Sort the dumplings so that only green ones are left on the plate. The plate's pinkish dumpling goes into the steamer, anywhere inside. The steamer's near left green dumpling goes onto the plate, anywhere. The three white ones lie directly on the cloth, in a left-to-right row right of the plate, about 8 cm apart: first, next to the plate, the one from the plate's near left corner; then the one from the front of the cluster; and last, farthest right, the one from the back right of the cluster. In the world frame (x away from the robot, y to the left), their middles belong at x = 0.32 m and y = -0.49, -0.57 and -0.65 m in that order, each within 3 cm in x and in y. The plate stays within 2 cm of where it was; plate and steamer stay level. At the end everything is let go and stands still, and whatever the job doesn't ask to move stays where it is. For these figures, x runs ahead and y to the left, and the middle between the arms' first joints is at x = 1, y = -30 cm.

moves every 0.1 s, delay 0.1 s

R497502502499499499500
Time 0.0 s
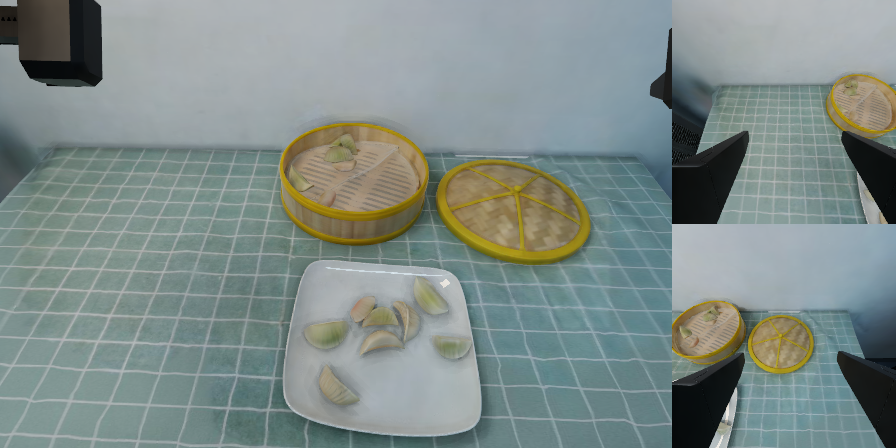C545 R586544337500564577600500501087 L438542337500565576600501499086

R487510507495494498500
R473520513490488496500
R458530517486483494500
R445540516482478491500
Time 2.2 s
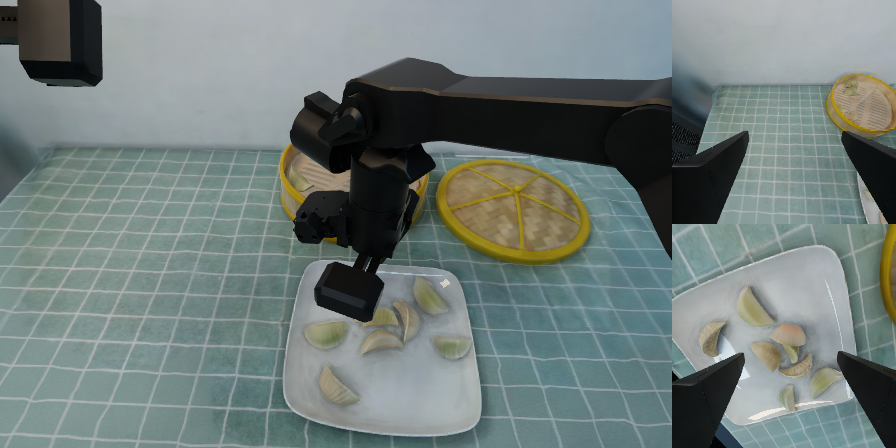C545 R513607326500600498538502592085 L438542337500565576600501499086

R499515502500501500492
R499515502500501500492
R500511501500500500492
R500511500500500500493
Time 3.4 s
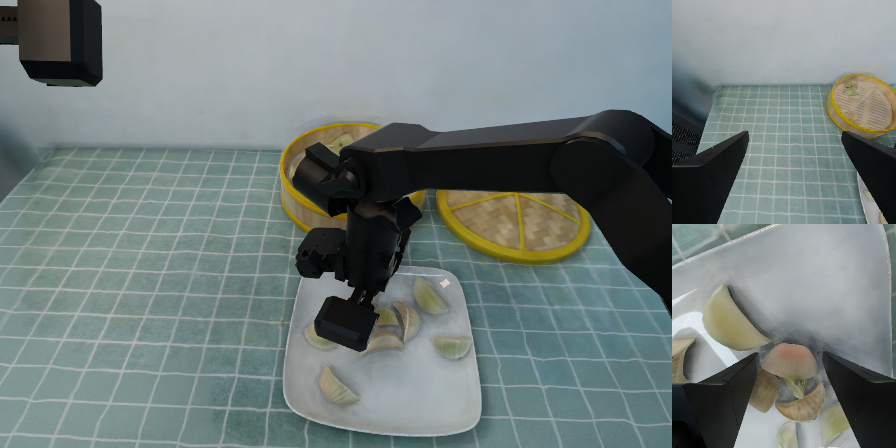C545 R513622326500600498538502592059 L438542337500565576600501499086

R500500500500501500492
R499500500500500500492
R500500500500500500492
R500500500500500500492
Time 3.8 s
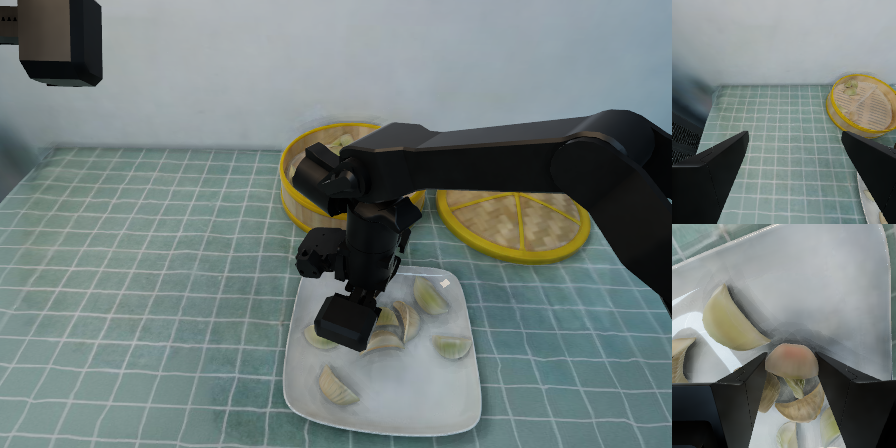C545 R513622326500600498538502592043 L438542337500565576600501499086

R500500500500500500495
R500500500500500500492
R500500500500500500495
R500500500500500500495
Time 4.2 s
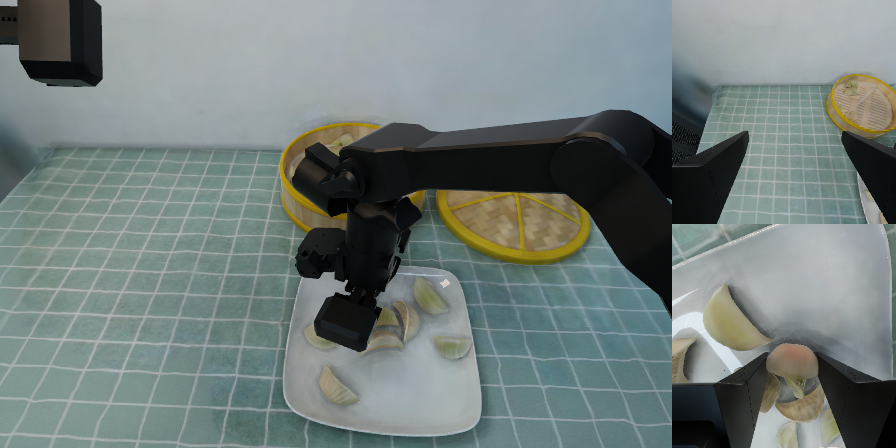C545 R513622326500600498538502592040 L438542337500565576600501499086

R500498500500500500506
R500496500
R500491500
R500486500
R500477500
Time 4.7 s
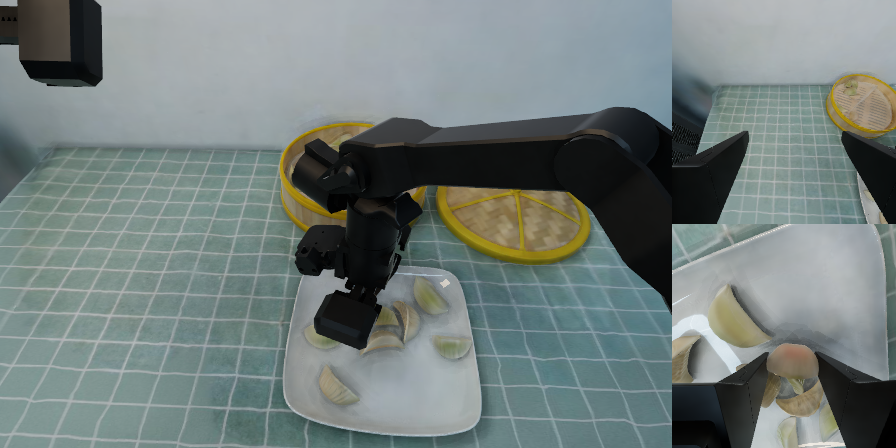C545 R513620326501600498538502592040 L438542337500565576600501499086

R500472500
R501461500
R501453499
R501450499
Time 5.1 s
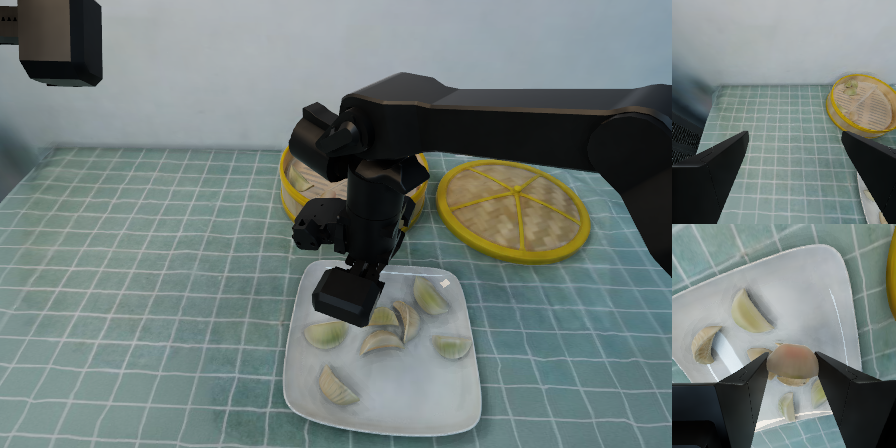C545 R513607326500600498538502592040 L438542337500565576600501499086

R501449499
R501469500
R500490499
hold
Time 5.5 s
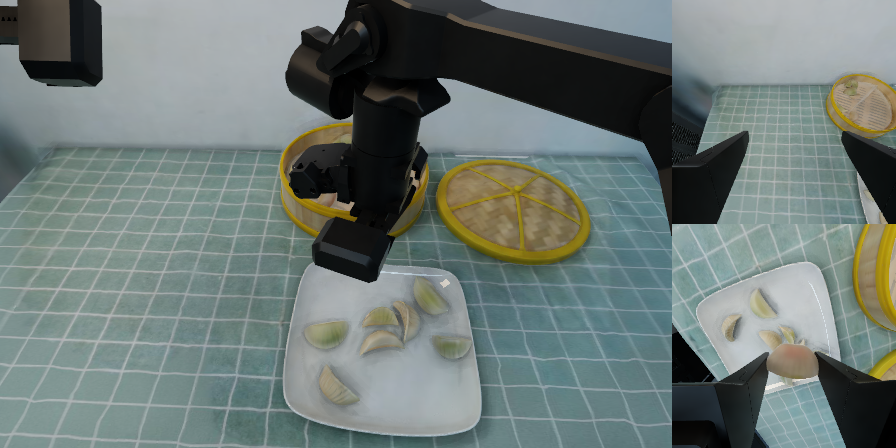C545 R513591326500600498538502592040 L438542337500565576600501499086

hold
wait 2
R499502507501503501500
R496508525504511505500
R493514549508521510500
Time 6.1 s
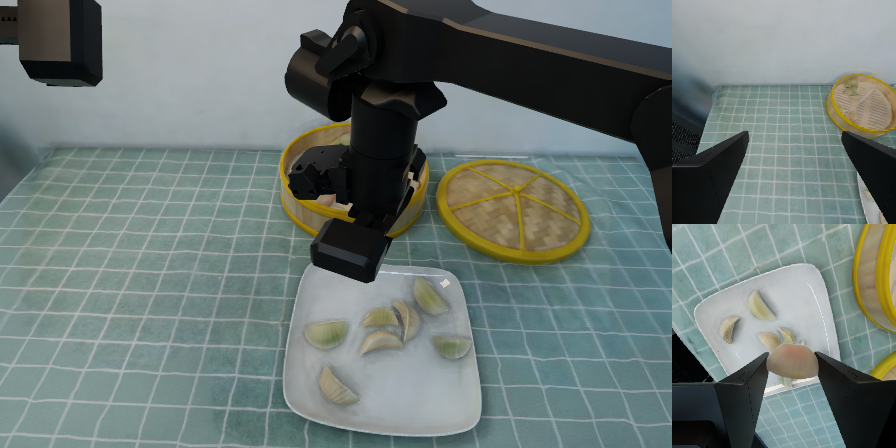C545 R512592328499600499541501591040 L438542337500565576600501499086

R495519569510529515500
R499520580511532518500
R505518582511533519500
R511514575510530518500
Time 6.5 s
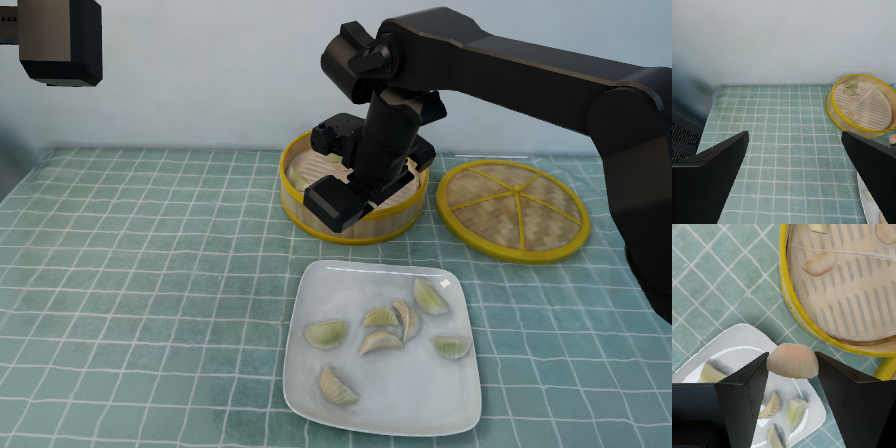C545 R512600356483597517573501568040 L438542337500565576600501499086

R513509561509524515500
R510505538505515509500
R503502515502506504500
R499499503
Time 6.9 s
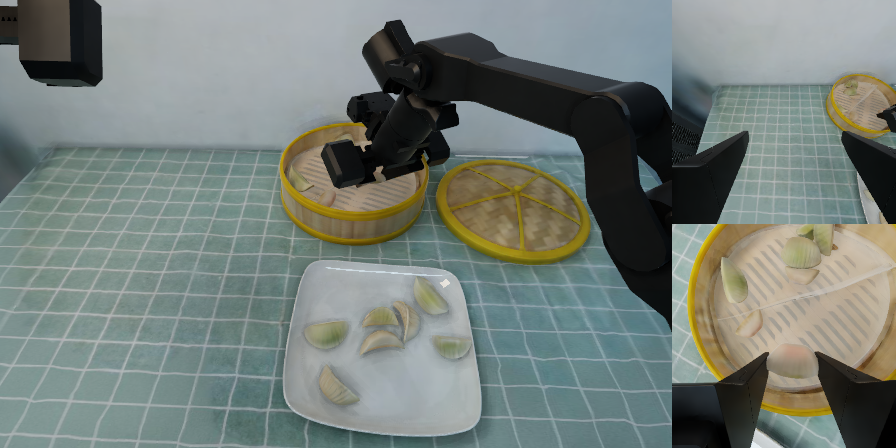C545 R517605377475591533589508544040 L438542337500565576600501499086

hold
hold
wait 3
R498506501
R497512502500499500500
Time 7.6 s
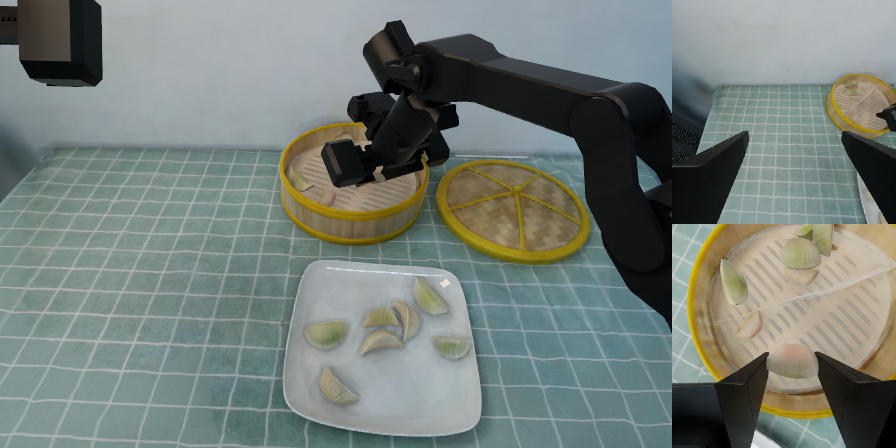C545 R517605377475591534590509544040 L438542337500565576600501499086

R498516502
R499516502
R499514503501499500500
R498515503
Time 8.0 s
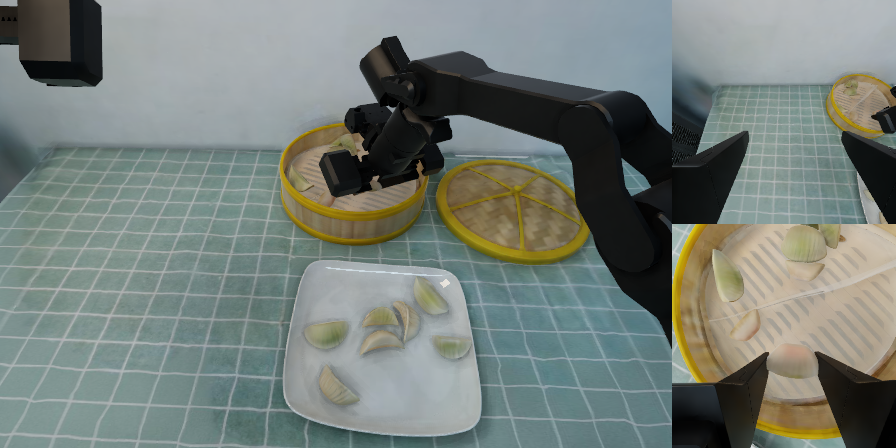C545 R516610378474591534589509545040 L438542337500565576600501499086

R498516503500499501500
R499510502
R500505501500500500515
R501501500500500499515
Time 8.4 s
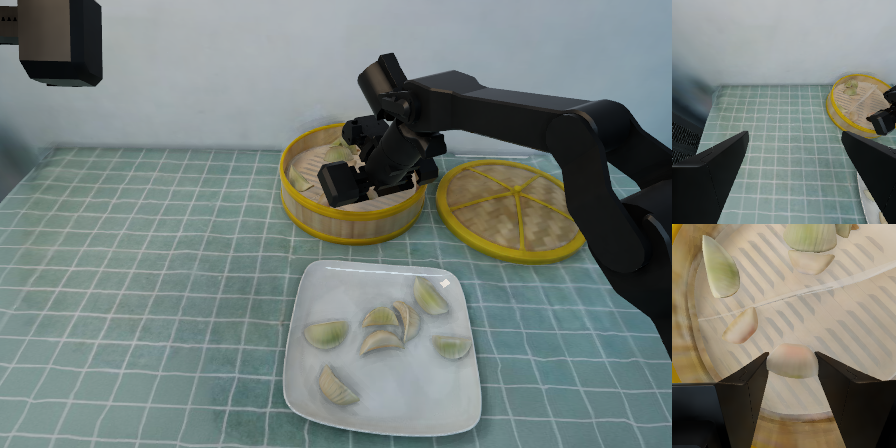C545 R515615379473590534588509546043 L438542337500565576600501499086

R501501500500500500509
hold
hold
hold
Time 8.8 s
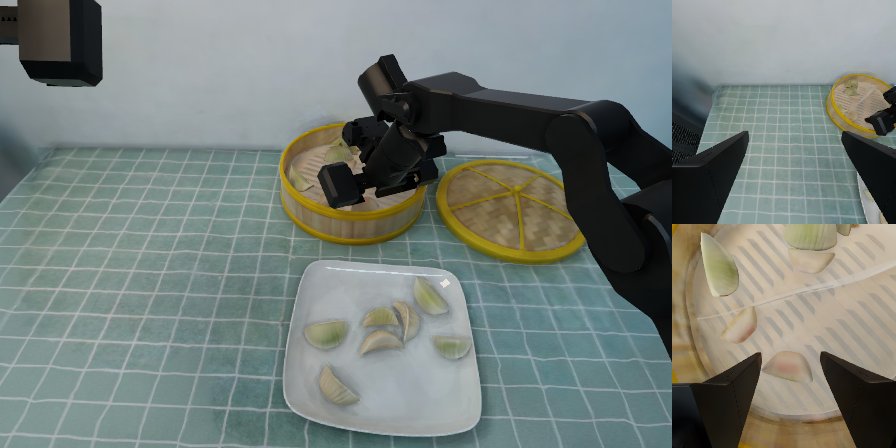C545 R515615378473590534588509546055 L438542337500565576600501499086

hold
R502480496
R505461493
R505459494
R504469496
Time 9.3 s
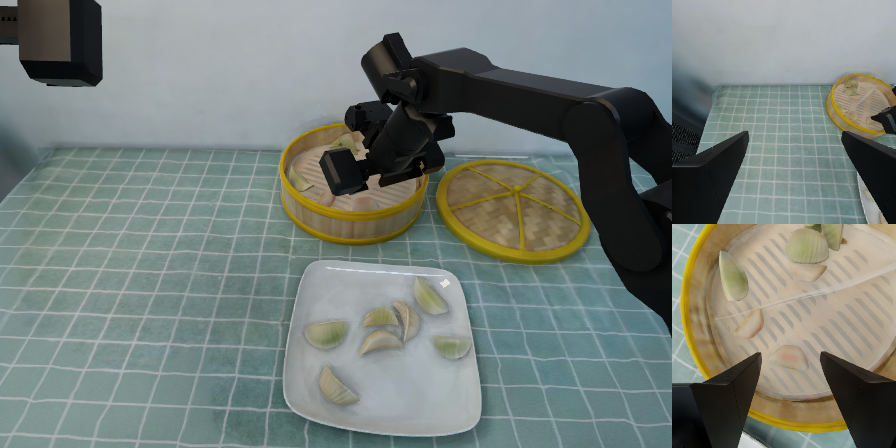C545 R516606377473590534588509546055 L438542337500565576600501499086

R502487498
R501496499
hold
hold
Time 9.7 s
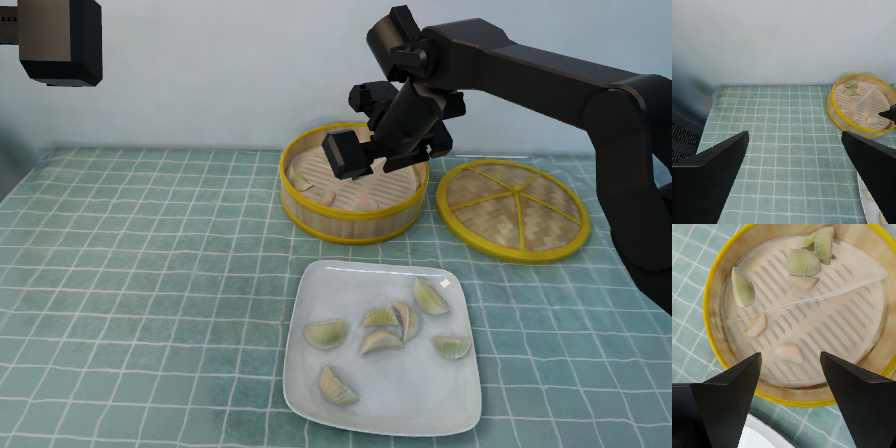C545 R517600376473590534588509546055 L438542337500565576600501499086

hold
hold
R496501503501499501500
R487504509503498505500
R475505515506496511500
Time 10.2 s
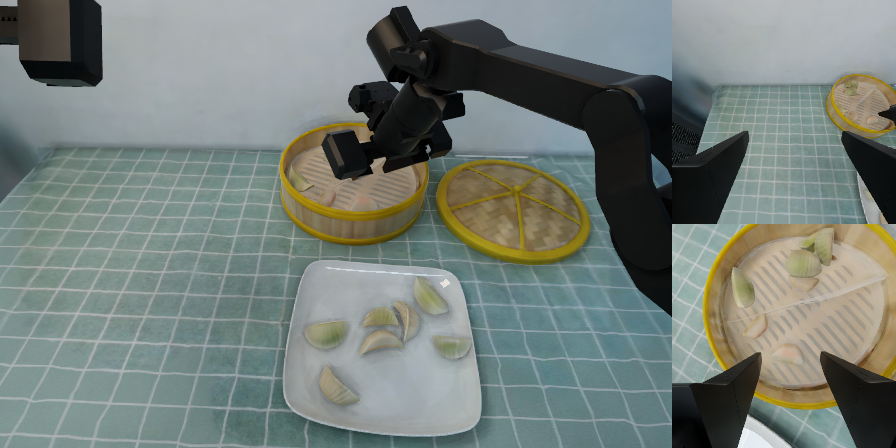C545 R516601377472590535588510546055 L438542337500565576600501499086

R466507519508494515500
R462506520510492517500
R463504518510491517500
R467502514509491516500
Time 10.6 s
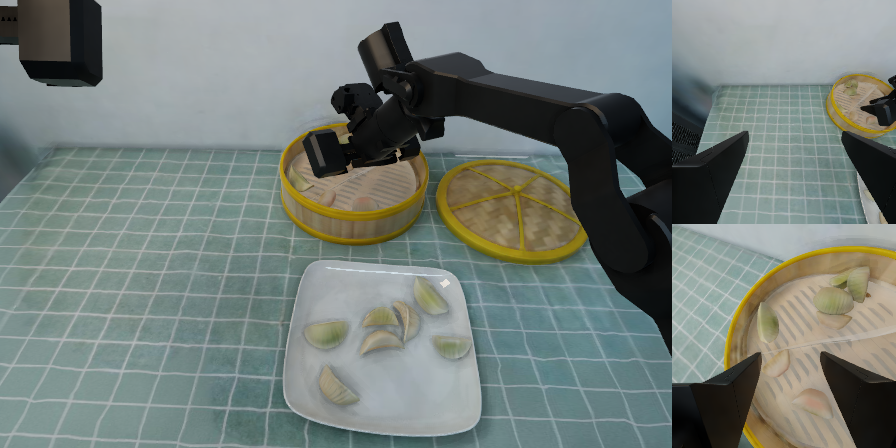C545 R503603385451577541580521556055 L438542337500565576600501499086

R474501509508493513500
R485501505505496508500
R494500502502498503500
hold
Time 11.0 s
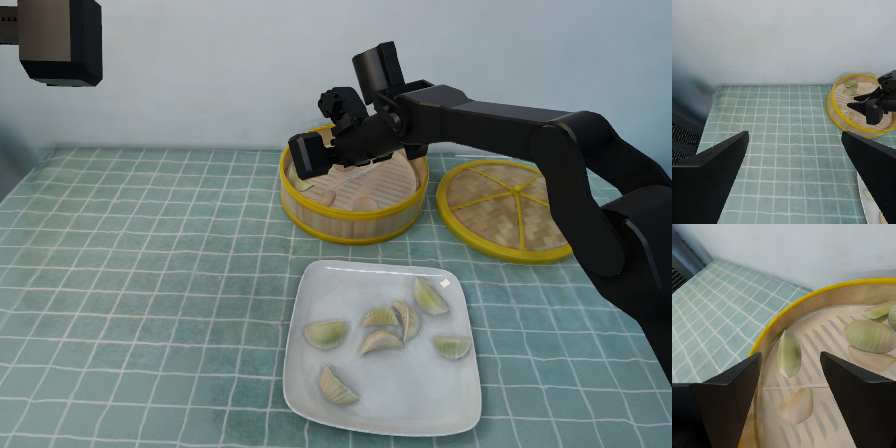C545 R494604388437564543572527564055 L438542337500565576600501499086

hold
hold
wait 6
R498506501
R497511503500500499500
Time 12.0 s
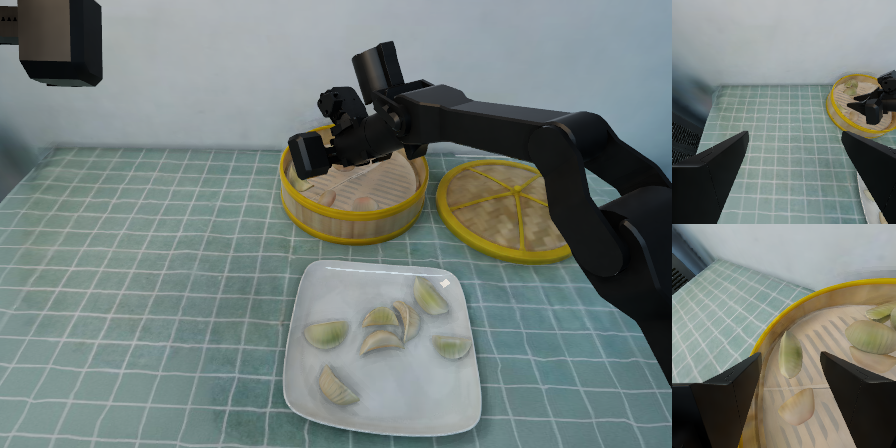C545 R494604388437564543571527564055 L438542337500565576600501499086

R495515503501499499500
R495514503501499499500
R495514503501499498500
R495514503
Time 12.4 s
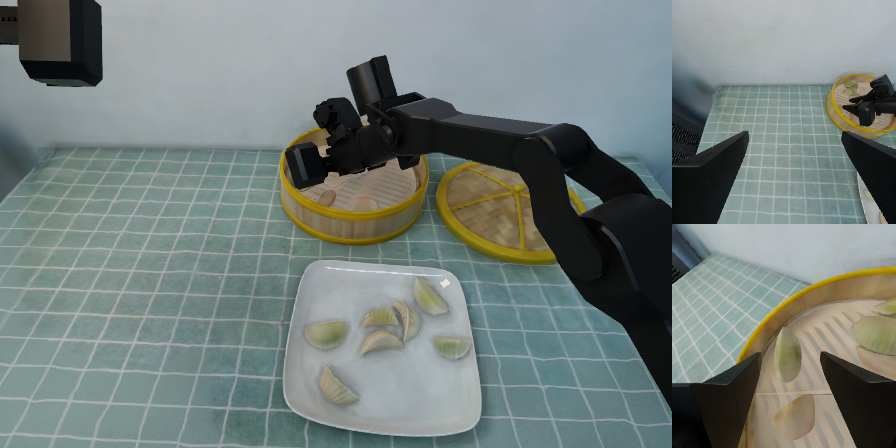C545 R492609389437565543571526565055 L438542337500565576600501499086

R495514503
R496513502501500499500
R498511501501500499493
R499507501500500499493
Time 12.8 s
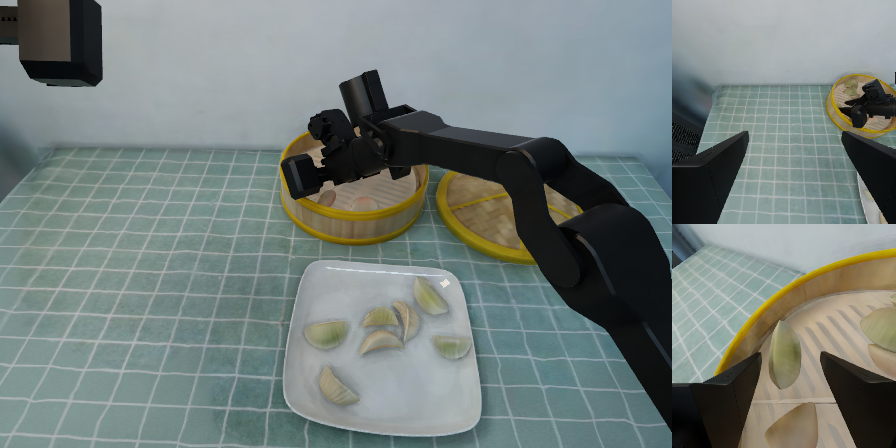C545 R490614390438565543571524566052 L438542337500565576600501499086

R500505500499500500486
R500502500500500500486
R501502500500500500486
R500502499500500500486
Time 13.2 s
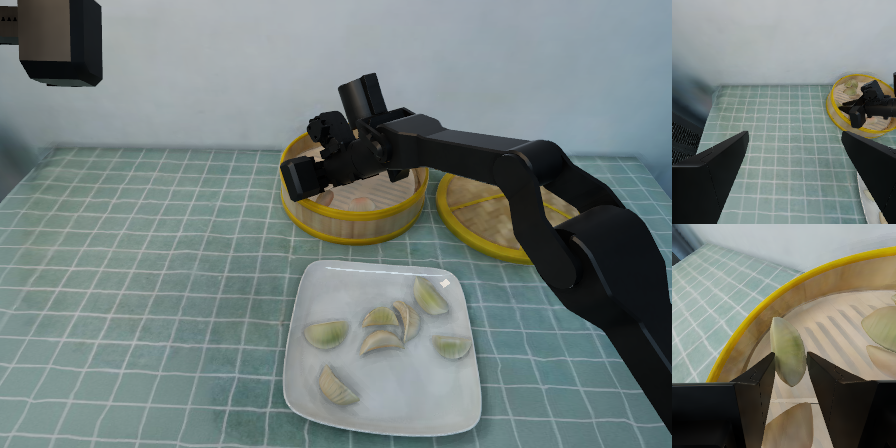C545 R490615391438565544571524566029 L438542337500565576600501499086

R501502499499500500493
R500502499499500500486
R500501501500500500486
R500501500500500500493
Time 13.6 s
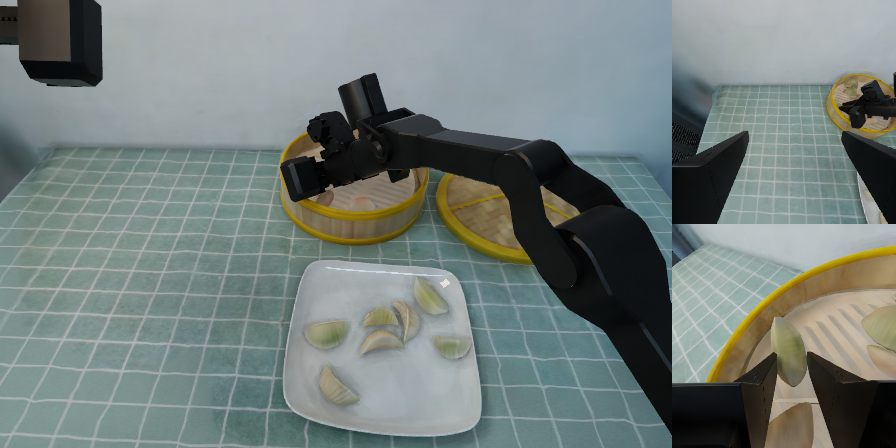C545 R490615390438565543571524566024 L438542337500565576600501499086

R501502500500500499487
R500501499500500500493
R500500500500500500493
R501499499499500500493
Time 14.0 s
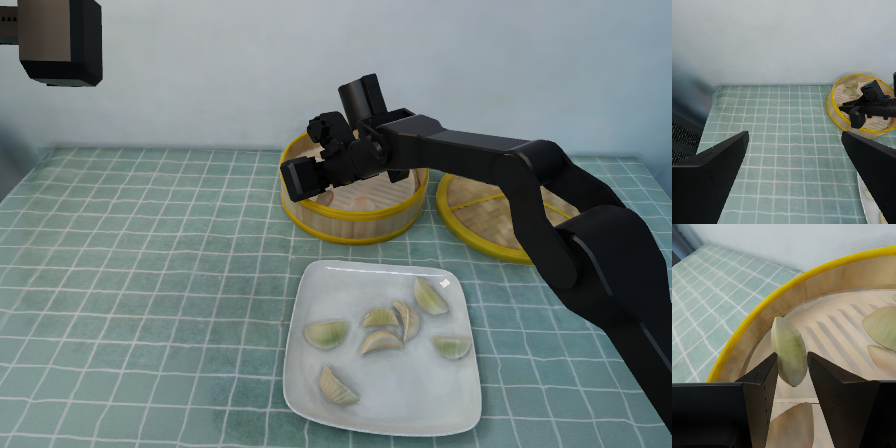C545 R490615390438565543571524566024 L438542337500565576600501499086

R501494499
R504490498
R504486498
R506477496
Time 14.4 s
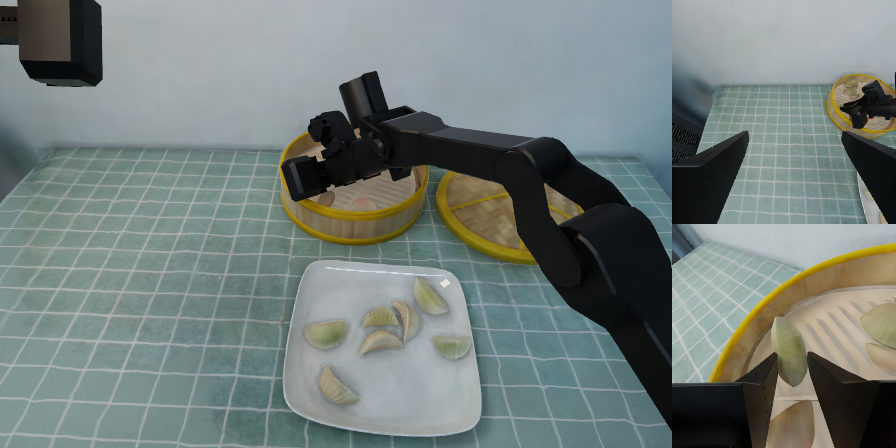C545 R491614390438566542571524566024 L438542337500565576600501499086

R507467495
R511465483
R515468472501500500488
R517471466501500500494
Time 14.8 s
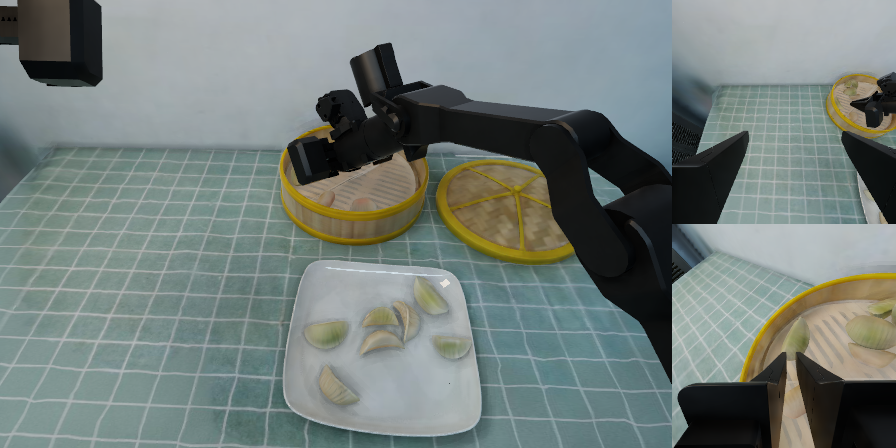C545 R495603385438566542572525565011 L438542337500565576600501499086

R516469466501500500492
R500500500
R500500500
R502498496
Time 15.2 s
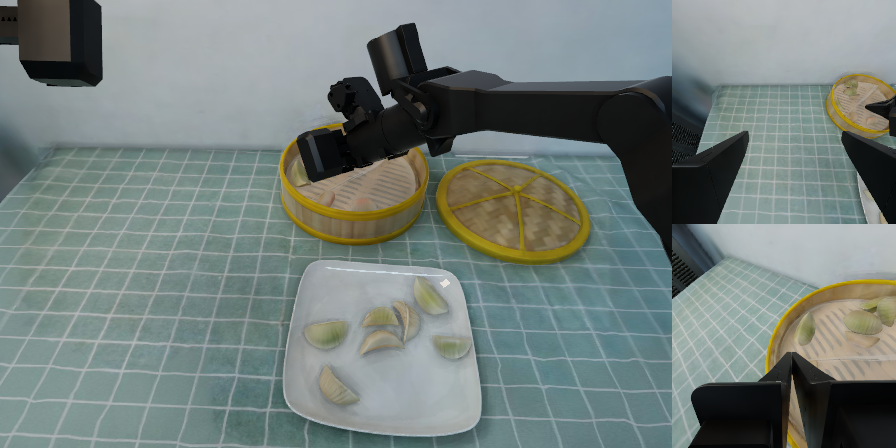C545 R498597377438566543571524566000 L438542337500565576600501499086

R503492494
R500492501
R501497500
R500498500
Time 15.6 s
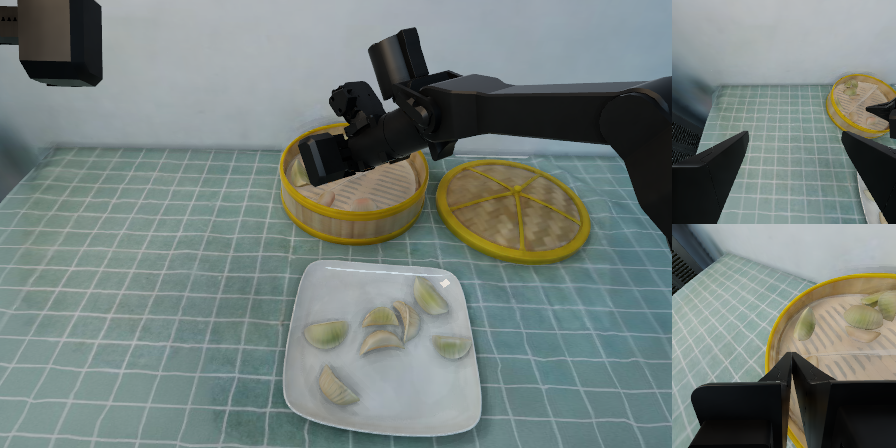C545 R499596376438566543571524566000 L438542337500565576600501499086

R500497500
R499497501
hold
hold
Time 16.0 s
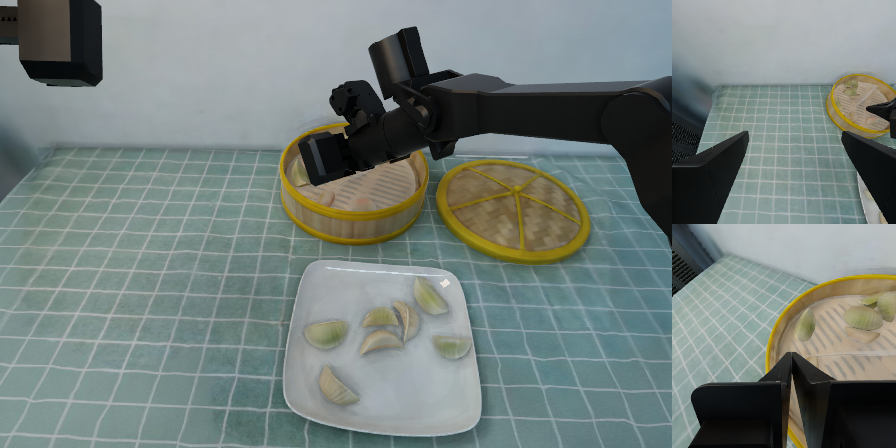C545 R499596376438566543571524566000 L438542337500565576600501499086

hold
hold
R499503505498504501540
R496505509497507502540
R495506511497508502540
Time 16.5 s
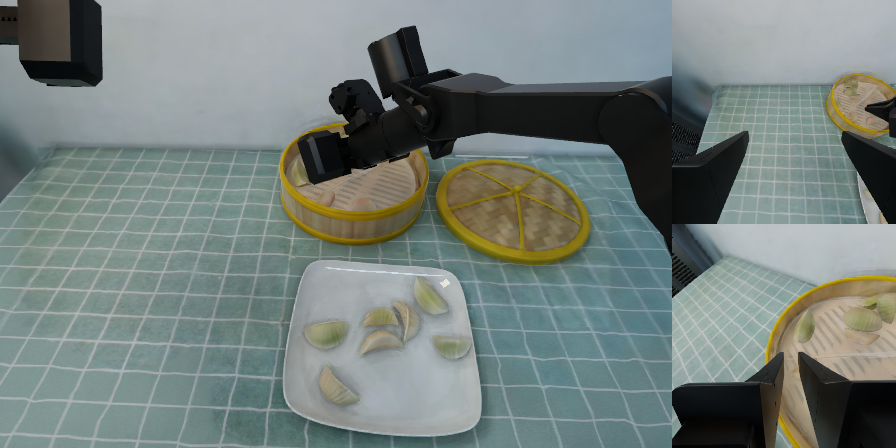C545 R498596378439566544573525564024 L438542337500565576600501499086

R496505510498508501519
R497504509498507501505
R497504508498506501500
R496504507498505501500
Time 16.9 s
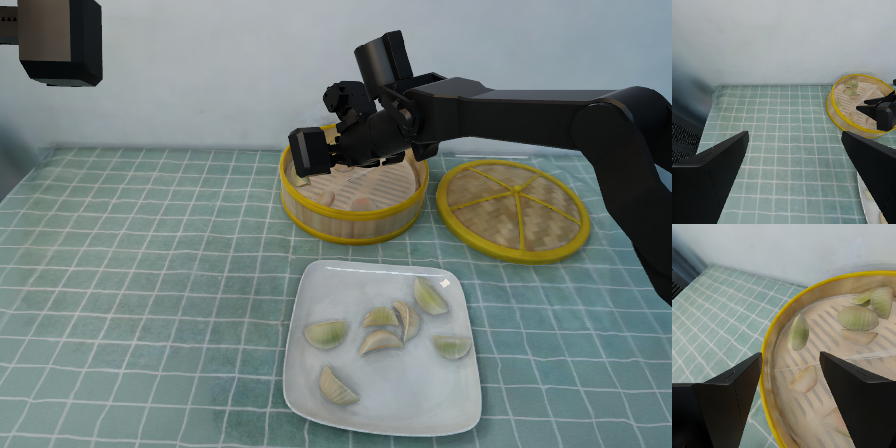C545 R497598382443566549579528555054 L438542337500565576600501499086

R497503507499505501500
R498503506499505501500
R497503505499504501500
R498503505499503501500
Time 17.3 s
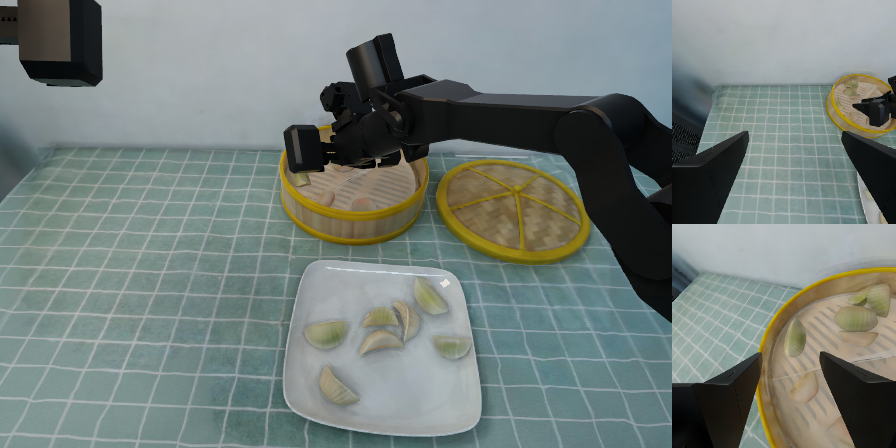C545 R496600384446566551582529549054 L438542337500565576600501499086

R498502504499503501500
R498503504499503501500
R499502503
R499502502499502500500
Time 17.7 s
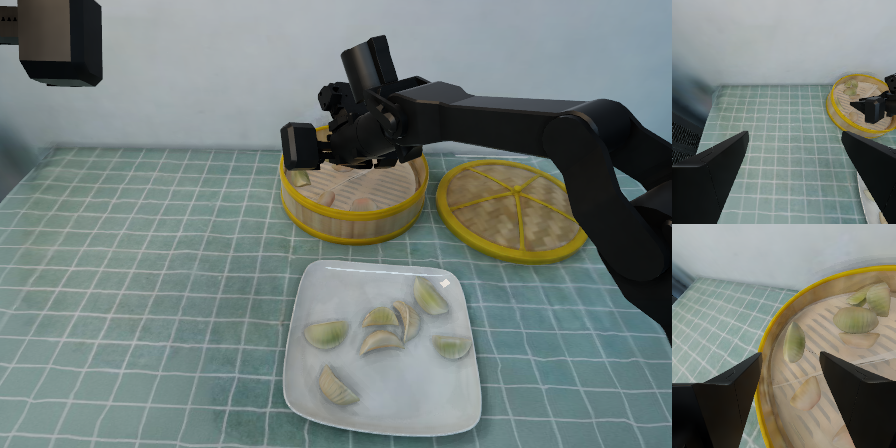C545 R495600386447566553584531545054 L438542337500565576600501499086

R499501503499503500500
R499501504499503500500
R498502504499503501500
R498503503499503501500
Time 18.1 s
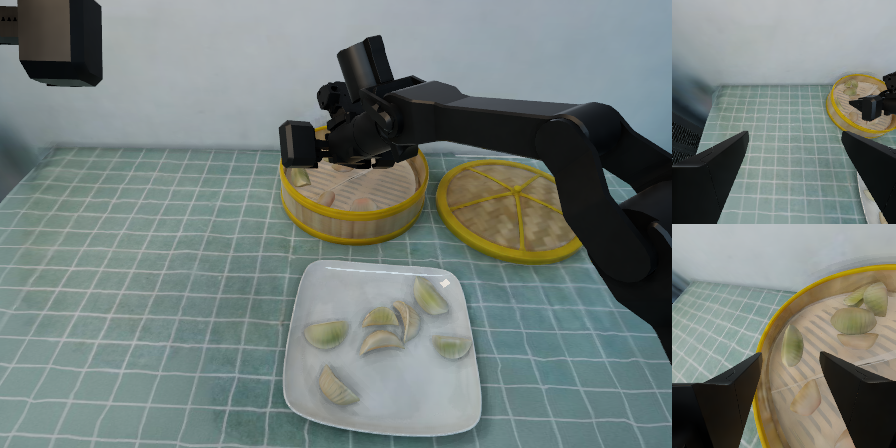C545 R495601387449567554585531542054 L438542337500565576600501499086

R498502504499503501500
R498502504499503500500
R499501504499503500500
R499501502
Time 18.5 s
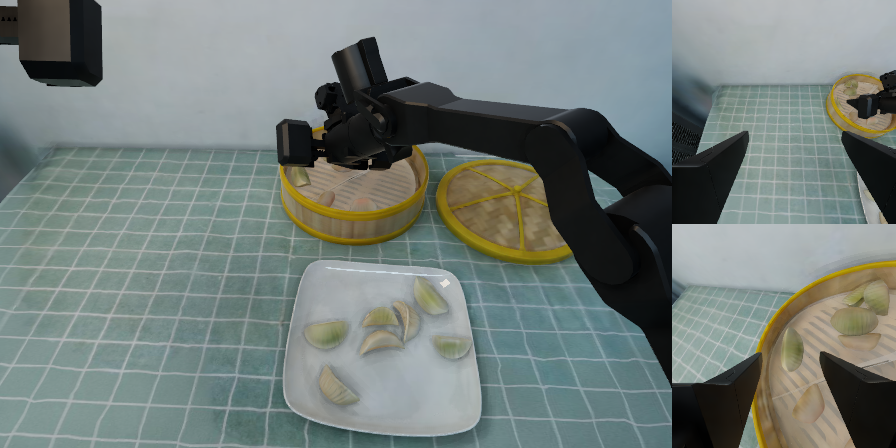C545 R494602389451567555587532538054 L438542337500565576600501499086

hold
hold
hold
hold
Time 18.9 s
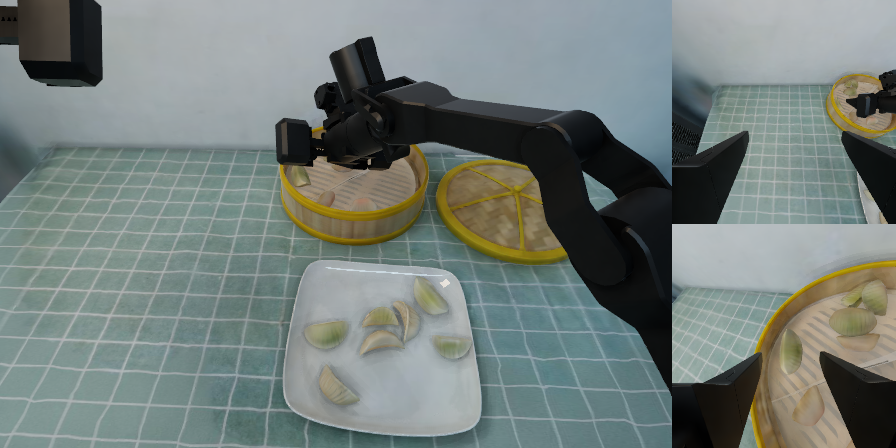C545 R494602389451567556587532537054 L438542337500565576600501499086

R497503504501502501493
R494506507502503502493
R493507506502503503500
R496506505
R497508504
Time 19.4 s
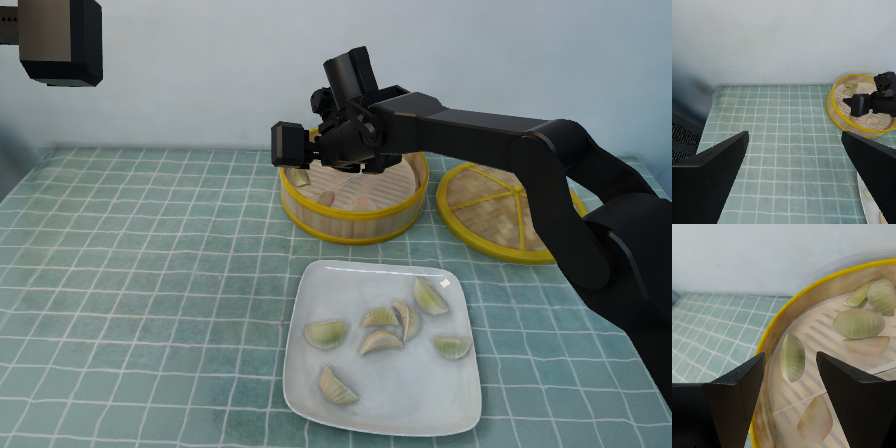C545 R492604391451565559587534535047 L438542337500565576600501499086

R498508504
R498507503
R498506502
R498506502
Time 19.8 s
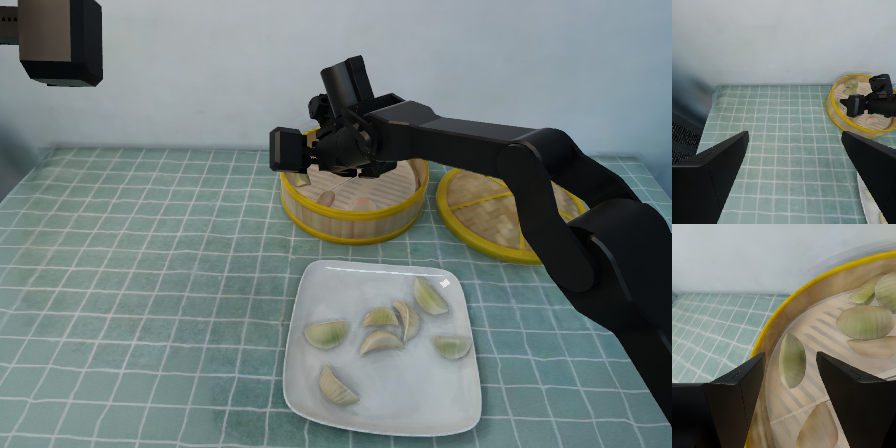C545 R491607393451565559587534535047 L438542337500565576600501499086

R499505502
R499505502
R499504502
R499503502
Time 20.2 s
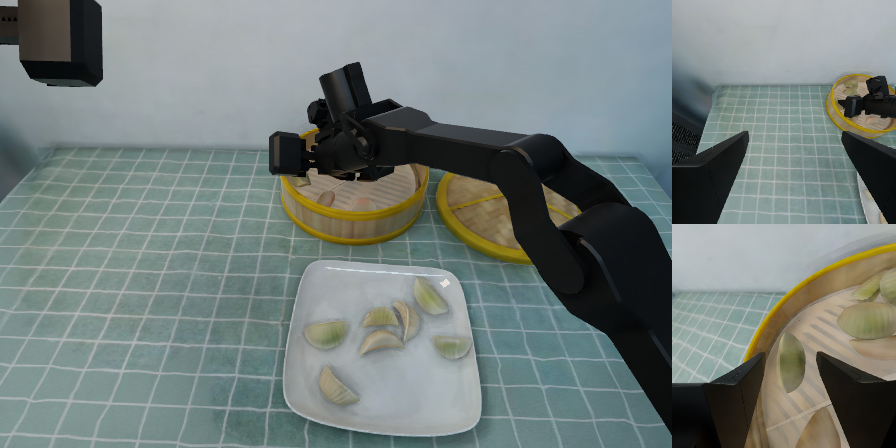C545 R491610393451565559587534535047 L438542337500565576600501499086

R499504502
R499504502
R499504502
R499505501
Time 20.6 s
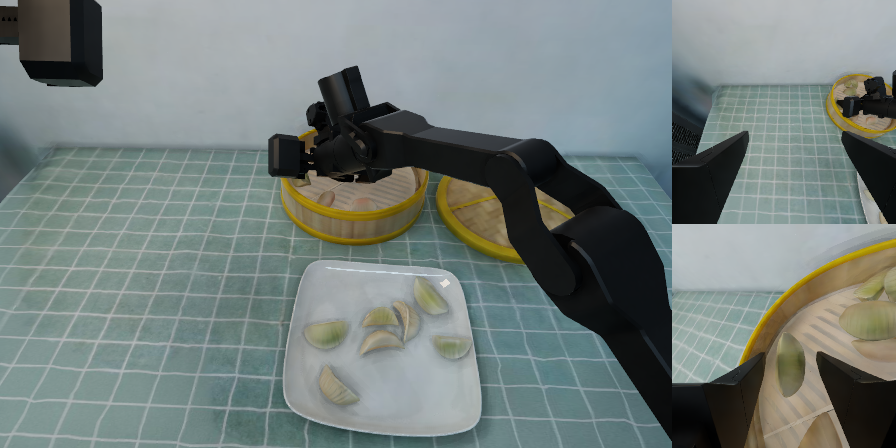C545 R490611394451565559587534535047 L438542337500565576600501499086

R499504501
R499503501500500500493
R500504501500500500493
R500505500
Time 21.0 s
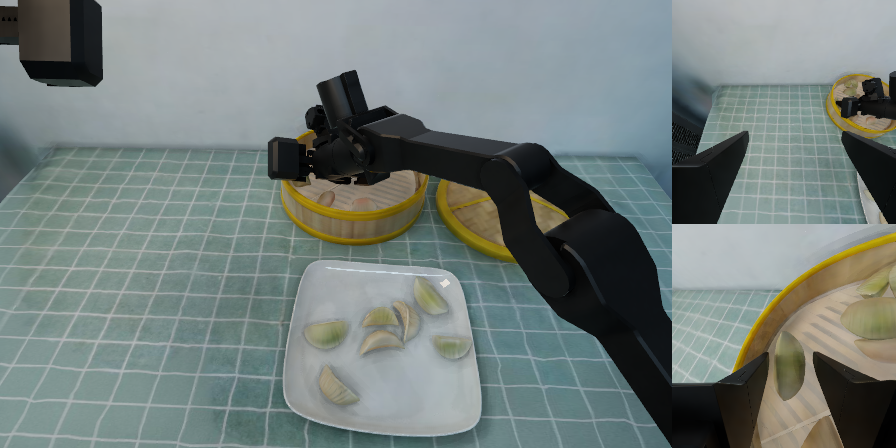C545 R490613394451565559587534535040 L438542337500565576600501499086

R500504499
hold
hold
hold
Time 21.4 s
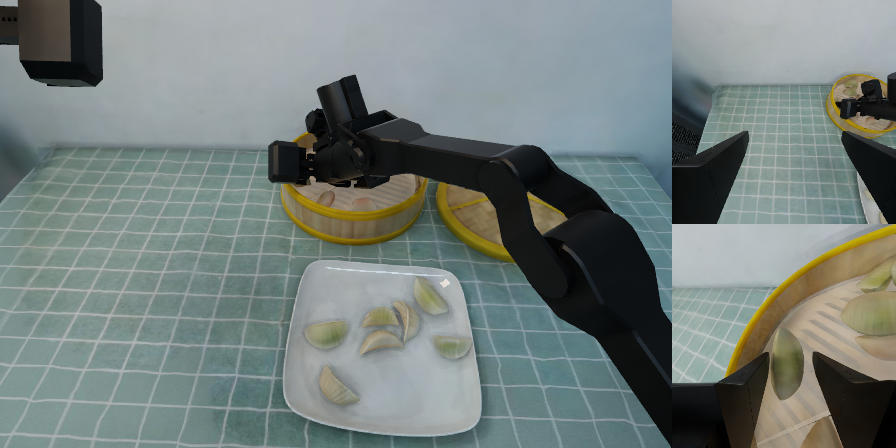C545 R490614394451565559587534535040 L438542337500565576600501499086

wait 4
R499501500500500500494
R501504500500500500494
R500504500
R500506499
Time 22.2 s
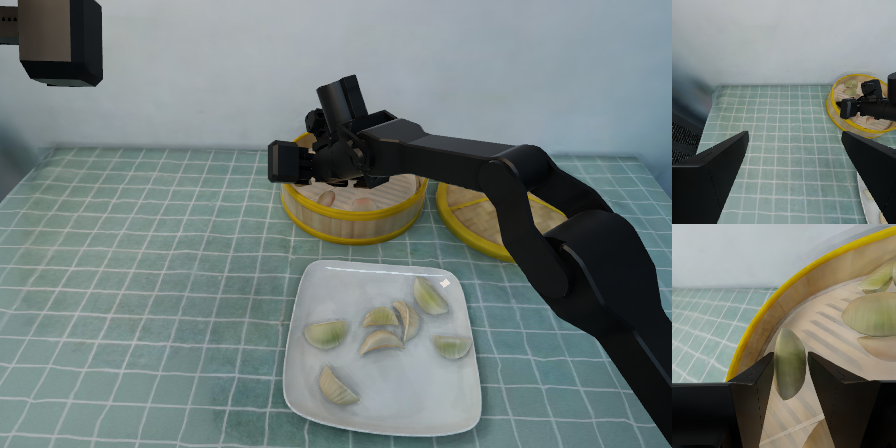C545 R490614394451564559587534535032 L438542337500565576600501499086

R500504499
R500504499
R500503499
R500503500
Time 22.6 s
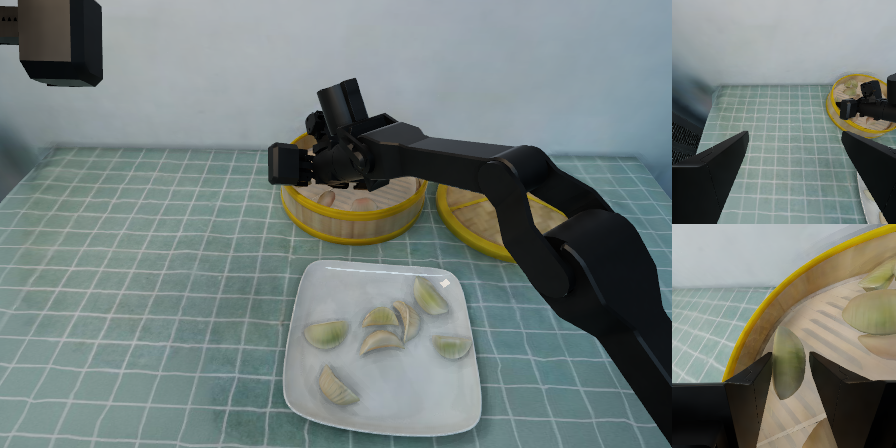C545 R490615394451564559587534535034 L438542337500565576600501499086

R499502499
hold
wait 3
R500501500500500500493
R500501500500500500493
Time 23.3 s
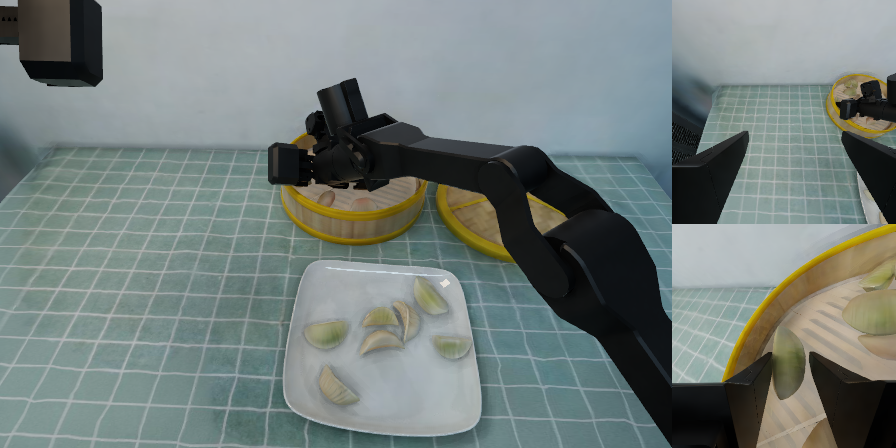C545 R490615394451564559587534535032 L438542337500565576600501499086

R500501500500500500486
R500501500499500500486
R500501500499500500486
R500500500500500500486
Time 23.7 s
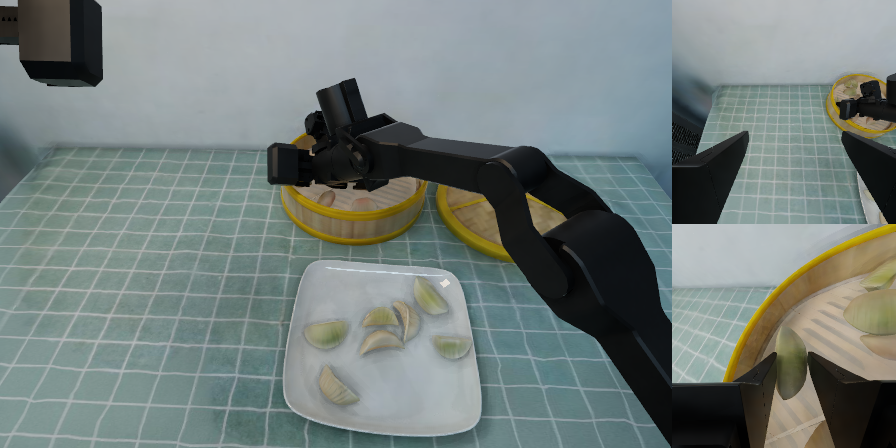C545 R489615394451564559587534535025 L438542337500565576600501499086

R501500500500500500493
R500500500500500500493
R500500500500500500493
hold
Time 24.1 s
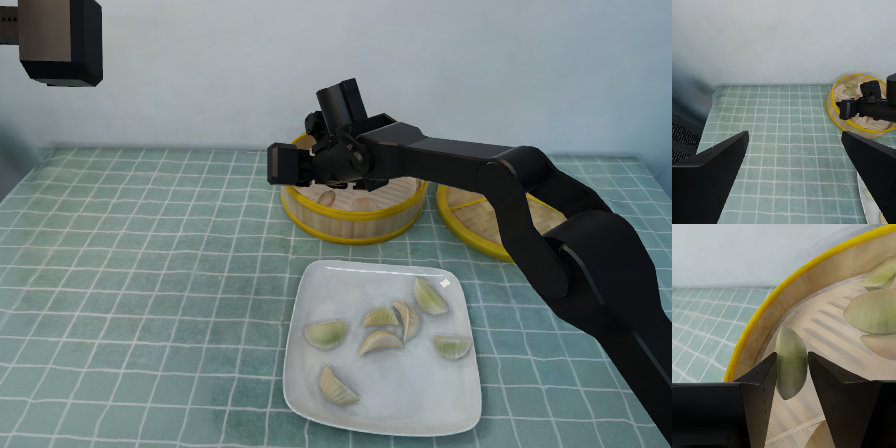C545 R489615394451564559587534535025 L438542337500565576600501499086

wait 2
R501498500
R502497499
R502495498
R502494498
R502490497
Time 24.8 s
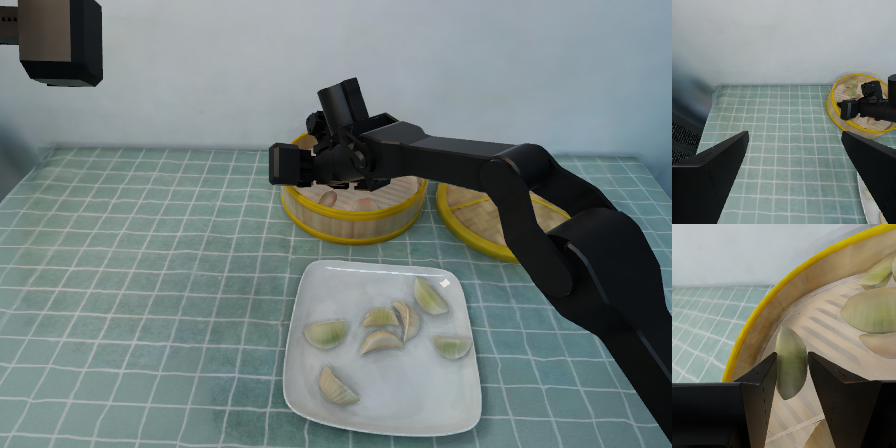C545 R490615393451565559587534535025 L438542337500565576600501499086

R503486497
R506478494
R507471491
R511469478
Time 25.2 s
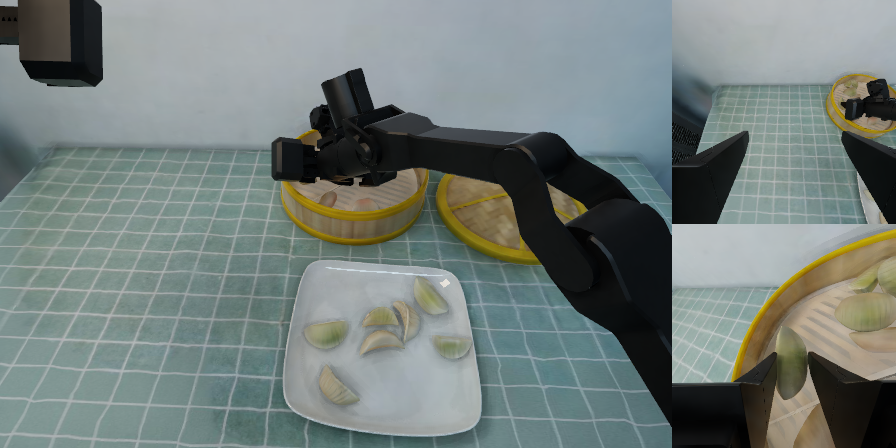C545 R492610391452565558588534534025 L438542337500565576600501499086

R513469467
R515471461
R514470461
R515470461
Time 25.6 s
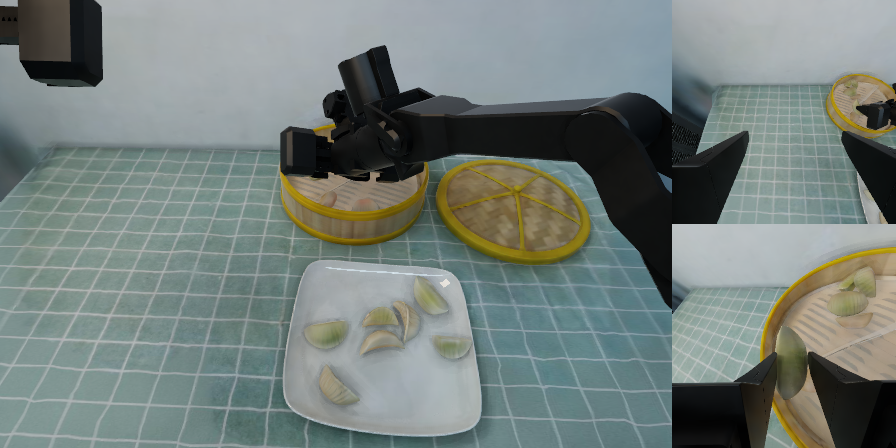C545 R497598378451565558587534535025 L438542337500565576600501499086

R516470461
R510480477
R503490493
R499498500
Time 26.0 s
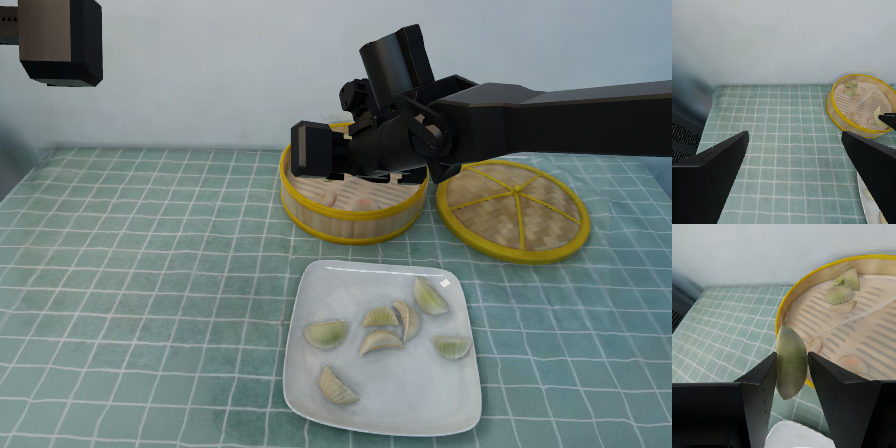C545 R502589366451565559587534535025 L438542337500565576600501499086

R500498501
R499497500
R500498501
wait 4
R500508491497498497490
R499531467492492492490
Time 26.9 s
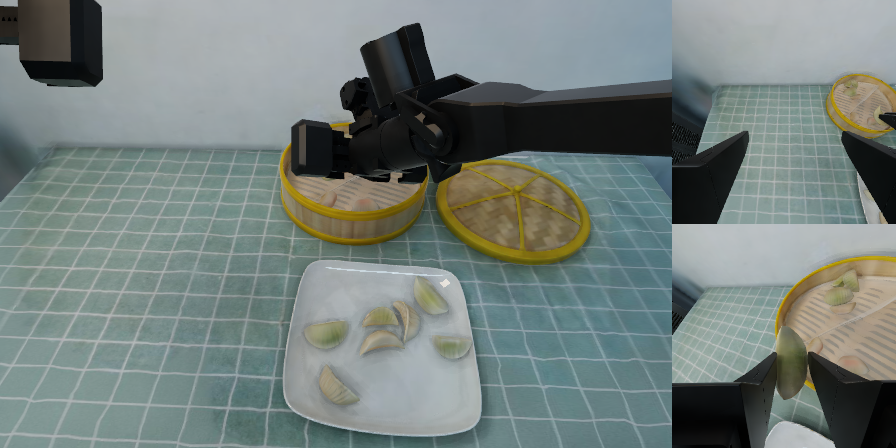C545 R502589366451565558587534535025 L438542337500565576600501499086

R502553439487485487490
R507564422485481484490
R512556424486482485490
R512537447490487490490
